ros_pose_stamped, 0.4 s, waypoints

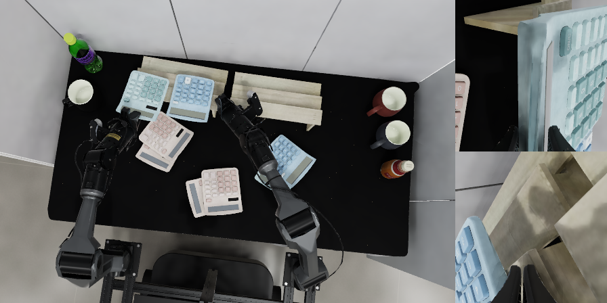R 514 10 131, 64 49 -59, -48 -35 -81, 0. L 433 257 183, 70 -20 -68, 67 -13 73, 13. Camera 192 -39 1394, 13 1 -99, 7 -100 0
right_pose: {position: {x: 0.5142, y: 0.0104, z: 0.1306}, orientation: {x: -0.798, y: 0.399, z: -0.199, w: 0.405}}
right_gripper: {position: 0.0000}
left_pose: {position: {x: 0.4331, y: 0.2573, z: 0.1831}, orientation: {x: 0.715, y: 0.574, z: 0.229, w: 0.326}}
left_gripper: {position: 0.0134}

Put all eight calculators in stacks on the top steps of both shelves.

right_pose: {position: {x: 0.5124, y: 0.0105, z: 0.1241}, orientation: {x: -0.806, y: 0.398, z: -0.191, w: 0.394}}
left_pose: {position: {x: 0.4462, y: 0.2509, z: 0.1893}, orientation: {x: 0.697, y: 0.585, z: 0.246, w: 0.333}}
left_gripper: {position: 0.0000}
